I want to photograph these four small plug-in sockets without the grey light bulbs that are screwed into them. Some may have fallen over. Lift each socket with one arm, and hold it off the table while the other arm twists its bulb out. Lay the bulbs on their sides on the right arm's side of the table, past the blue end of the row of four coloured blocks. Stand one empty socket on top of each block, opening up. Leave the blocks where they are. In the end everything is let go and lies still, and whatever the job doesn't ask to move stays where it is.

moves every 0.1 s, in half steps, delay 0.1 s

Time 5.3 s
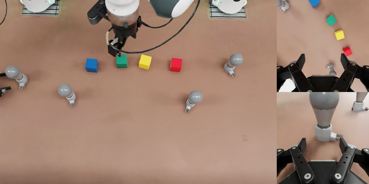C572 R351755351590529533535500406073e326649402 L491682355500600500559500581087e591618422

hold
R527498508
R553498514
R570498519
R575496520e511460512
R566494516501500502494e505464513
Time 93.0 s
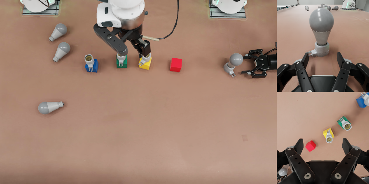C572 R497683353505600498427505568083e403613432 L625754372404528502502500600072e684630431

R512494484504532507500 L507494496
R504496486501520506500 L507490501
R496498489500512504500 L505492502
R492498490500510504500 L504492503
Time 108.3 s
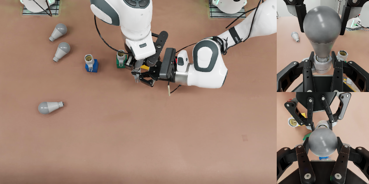C572 R500702351499600501467500405058e405620424 L496719353407528525526499597046e638638396

R509470500499462498490 L503508501
R509474500501482497490 L503508501
R507476501502490499490 L502508504
R507478501502492499490 L502508504
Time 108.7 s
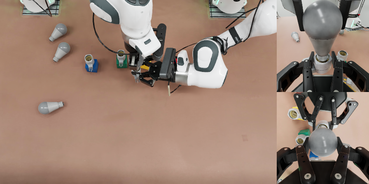C572 R500701351500600500487500401058e404620423 L496719352407528525526499597046e638638396

R505482502502494499490 L502506504
R505484502502494499490 L502506504
R503486501502494499490 L502506504
R503486501502494499490 L502506504
R503486501 L502506504
R503486501 L502506504
R503486501 L502506504
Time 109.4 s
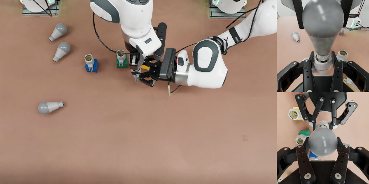C572 R500700351500600500488500401058e404620423 L496719352407528525526499597046e638638396

R503488501 L501506502
R500490500 L501506502
R498496501 L502504499
L502504499
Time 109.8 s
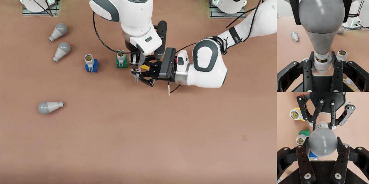C572 R501698351501600500490500401058e404620423 L496720353408528526527499596046e638638396

L501504497
L501504497
L501504497
L501504497
L501504497
L501504497
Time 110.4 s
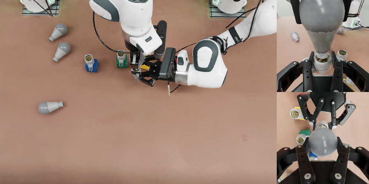C572 R501698352500600500490500400058e404620423 L496720353408528526527499596046e638638396

hold
hold
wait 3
R490486499501498497490
R478472498501498493490
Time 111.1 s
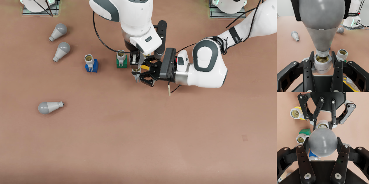C572 R501698352500600500490501400058e403619423 L497720353408529525526500596046e638638396

R438482495504494477490
R434490500504494477490
R388510507504492466490
R356530516505492459490
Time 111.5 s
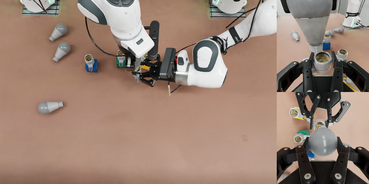C572 R496696348509600502495503400058e397615424 L497720353408529525526500596046e638638396

R329546521505490451490
R307556522502492451490 L519500510
R301558521501494452490 L541502521500504500490
R307558520501494452490 L581504540500508500490
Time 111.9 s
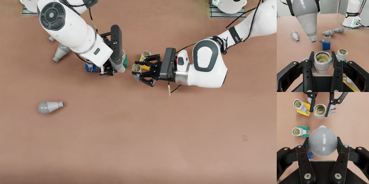C572 R477702347536593511507509401058e382605431 L497721353408529525526500596046e639637396

R315558517501496452490 L618502556500512500490
R323556511501496452490 L642498570500516500490
R326554507502496451490 L654496580499518498490
R329552505504494450490 L654498584499520494490
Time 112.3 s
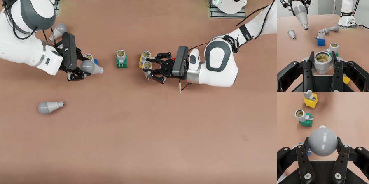C572 R450711348558580516517508402058e372601435 L511723359408526528529500596046e647635400

R334548501506494449490 L651502588498522492490
R341552497508494448490 L641510586497522490490
R348558490508494445490 L636518585495522491490
R362566485509496447490 L611540573495520491490
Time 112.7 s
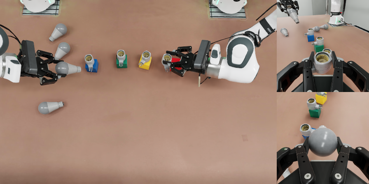C572 R427717350573564523526505404058e364603431 L530723367409525534535500594046e658629407

R373572477510496449490 L594560562498518492490
R395588476508498457490 L559570545499514494490
R410602481508496466490 L533568530497512495490
R440614487506496478490 L512552521498512496490
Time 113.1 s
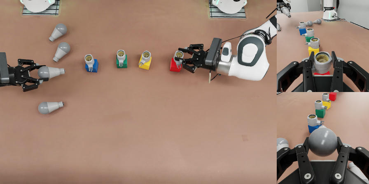C572 R404727348587539529531500405058e349616415 L546731375412528538539500592046e663627412

R464618493505496488490 L499542514499510498490
R484606495 L493530508500510500490
R491592500 L494520501498508501490
R491570500503500505490 L496514497498508501490
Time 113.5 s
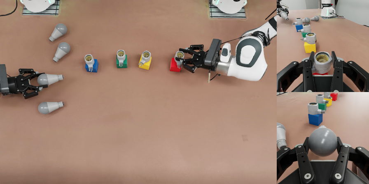C572 R399743347590530531533498406058e341631404 L547736378413529539541499591046e662629410

R491554500502500508490 L497510495498506501490
R489538501501500511490 L497510495498506501490
R490528503501500511490 L497510495498506501490
R489522506501500511490 L497510495498506501490
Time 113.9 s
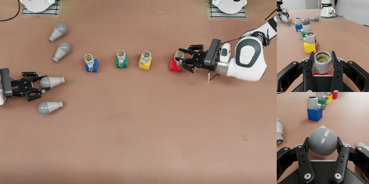C572 R400749346591528531533498406058e340636401 L547737378413529539541499591046e662629410

R490520508501500511490 L497510495500506500490
R489522509501502511490 L497510495500506500490
R489522509501502511490 L495508496
R489522509501502511490 L496506497
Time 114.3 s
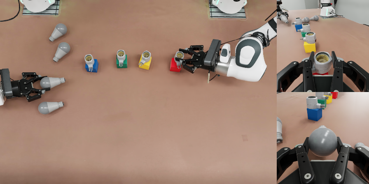C572 R400749346590529532534498406058e340637401 L547737378413529540542500591046e662630410

R490520510503502510490 L496506497
R490520510503500510490 L496506497
R492516511502500508490 L498506496
R492516511502500508490 L498506496
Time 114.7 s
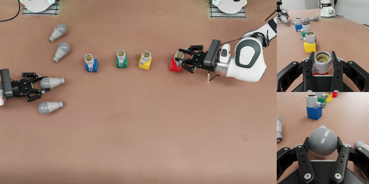C572 R399750346590530531533498406058e340637401 L547737378413528540542500591046e663630410

R492514511502500508490 L498506496
R492514511502502508490 L497506499
R491514509502502508490 L497506499
R492514511502502508490 L496504497
R492512511504500507490 L496502497
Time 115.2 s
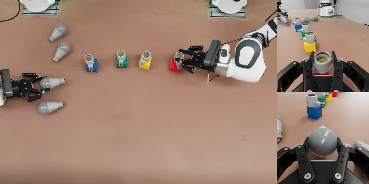C572 R399750346590530531533498406058e340637401 L547738378413529540542501591046e663630409

R492512511504500507490 L499502498
R492512511504500507490
R494512510504502507490
R494512510504502507490
R494510510503502505490
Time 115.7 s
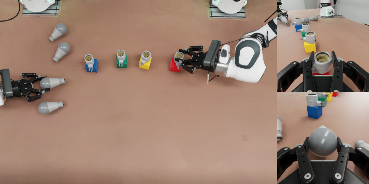C572 R399751346590530531534498406058e340637401 L547738377413529540542501591046e663631409

R496508509503502505490
R496508509
R498508508
R498508508
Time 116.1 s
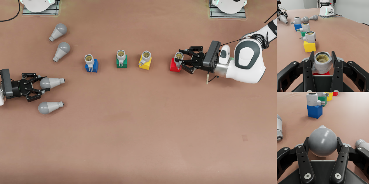C572 R399751346590531532534498406058e340637401 L546738377414529541543500590046e663631409

R498508508
R498508508
R498508508
R498506508
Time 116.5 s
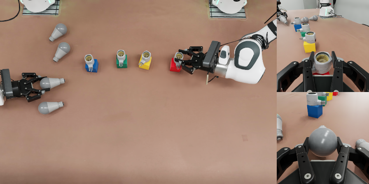C572 R399751346590531531534499406058e340637401 L546738377414528542543500590046e663632408

R499502507
R500498504
R501494502
R500492500
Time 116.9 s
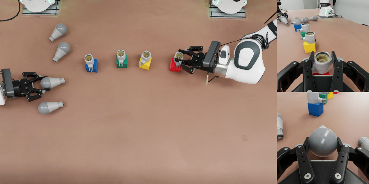C572 R398753347589532532533500406058e341637400 L546738377414528542543500590046e663632408

R499492498
R499494498
R501496497
hold
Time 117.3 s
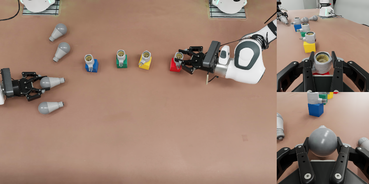C572 R398752347589532532533500406058e341636401 L546738377414528542543500590046e663632408

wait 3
R504508498 L500510500
R507516496 L498518501
R507518496 L498522501
R509518495 L494522501
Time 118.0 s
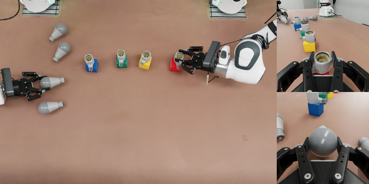C572 R398752348589533531533500406058e341636401 L547739377414529542543499590046e663632408

R506516494501500497520 L490518499498500501527
R505514493501500497520e485520494 L489514497496500502527
R503512494501500497520e484518495 L490510494496500502527
R503512494500500496515 L490510494496500502520
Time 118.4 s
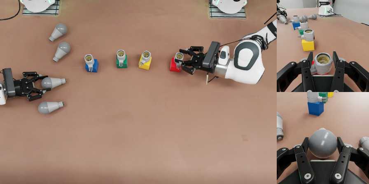C572 R399753348589534532533501406062e342636401 L547740378414529542544498590052e662632408

R502510495 L493510495496498502507
R502508495 L491510496
R499508494 L491510496
R499508494 L491510496
R499508494 L491510496
R499508494 L491510496
R499508494 L491508496
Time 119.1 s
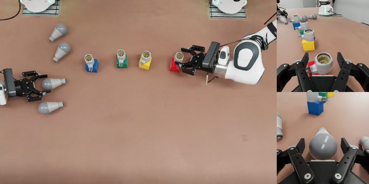C572 R399754348589534532533501406078e341636401 L547740378414529542544499590073e662633408

R499506494 L494506497
R488484491 L505480493
R479458487 L517456489
R461414483 L535412481
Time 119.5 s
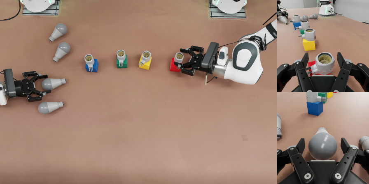C572 R399754347589532531533500405078e340637401 L546741377414529541543500590073e663633408

R446376482 L555372479
R431352479501498502505 L579352477503500496507
R420342480500498504505 L593348478504500491507
R425360484500498504509 L591370486504502486512
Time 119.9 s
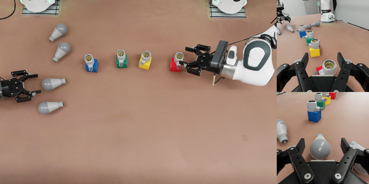C572 R392739343590531530532500405080e338632405 L551725371412524541543504590076e666628413

R434382488 L579394490503502485506
R454418496501496502505 L556424499504500486507
R470444499 L539446504503500489500
R484470504 L521466509504500491500
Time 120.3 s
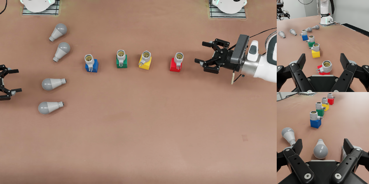C572 R382723340590533530532499405087e337625410 L561710367413526541544504590085e666618423

R494482506 L513478511505498493500
R497488506 L509484511505498493500
R497488506 L509484511505498493500
R497488506 L509484511505498493500
R497488506 L509484511505498493500
R497488506 L509484511505498493500
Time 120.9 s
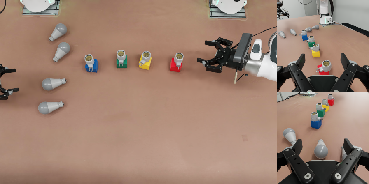C572 R381721340590532530532499405087e336625411 L563708367413527542544504590087e665616425

R497490504 L509484511505498493500
R498494501 L508488510505498493500
L507494508503498494500
R504498500 L504500507502498495500
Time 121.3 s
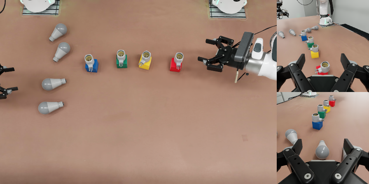C572 R380720340590532531533500406087e336625411 L564706368414527543544501590087e664615426

R505500502 L501502506
R504500503 L501504506
L501504506
L501504506
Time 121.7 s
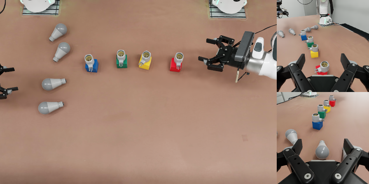C572 R380719340589532532533500406087e336625411 L564706368414528543544501590087e663614427

L500504504
L502504504
hold
hold
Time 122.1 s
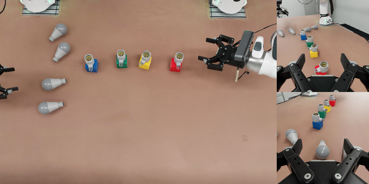C572 R380720340589532532533500406087e337625411 L564706369414528542544500590087e663614427

hold
hold
hold
hold
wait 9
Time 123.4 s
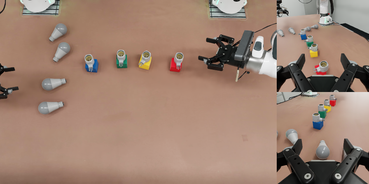C572 R380720340589532532534500406087e337624411 L564706369414529542544500590087e662613427

hold
hold
hold
hold
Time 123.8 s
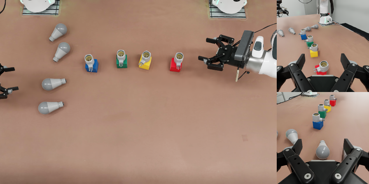C572 R380720340589532532534500406087e337624411 L564706369414529542544500590087e662613427

done
